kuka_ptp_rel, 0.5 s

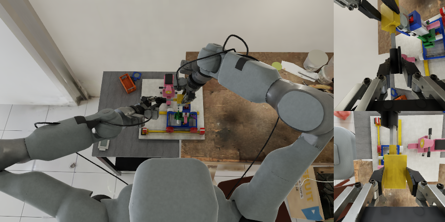R joints -100 -72 61 94 87 -23 -49, 471 -50 278, 3 23 -97, 100 -3 3, 37. L joints -54 -26 94 -131 -37 26 7, 465 48 273, 61 -54 -59, -70 0 -72, 19. Camera -7 4 1229, 40 2 -91, 1 -100 -1

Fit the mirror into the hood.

R: GRIP(0.0)
L: PTP_REL {A1 -1.96, A2 -2.35, A3 1.85, A4 -0.34, A5 -2.59, A6 0.45, A7 -2.52}
L: GRIP(0.0)
